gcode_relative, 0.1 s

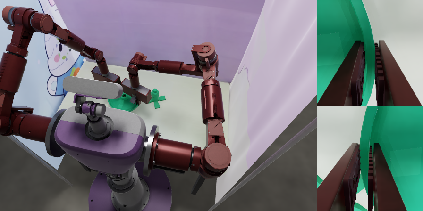R 409 13 61, 5 -1 -100, 31 95 1, 6. L 461 199 59, 3 -1 -100, 29 96 0, 6. Camera -289 -248 1152, 54 11 -84, 20 -98 0

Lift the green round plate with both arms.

T1 G91 G1 X5.1 Y-3.9 Z10.1 A-0.7 B-3.8 C0.8 S0.0
T2 G91 G1 X1.9 Y-2.8 Z9.9 A-1.1 B-3.6 C1.1 S0.0
